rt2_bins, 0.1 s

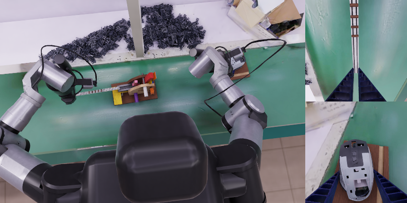R 448 -432 37, 21 -68 -71, -96 -28 -1, 75. L 364 315 100, -1 3 -100, -100 -6 1, 11. Camera 82 -11 1159, 20 -2 -98, -11 -99 0

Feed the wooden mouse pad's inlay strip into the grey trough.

0 128 128 128 128 128 128 171 128 127 127 128 128 128 255
